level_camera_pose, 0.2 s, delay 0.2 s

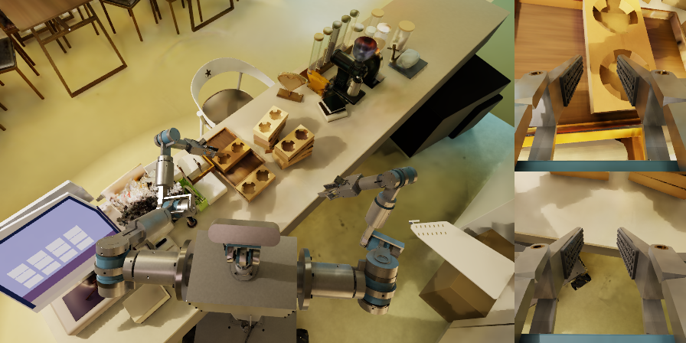R 304 1176 560, -40 87 30, 61 1 79, 38. L -180 1337 853, 60 74 31, 63 -20 -75, 39. Camera 1406, 1 87 48, 100 -2 0
R576794390460587530561501579038 L455834463560574531563480425039

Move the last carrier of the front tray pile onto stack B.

R576794390460587530561501579040 L455839464560574532563481425040
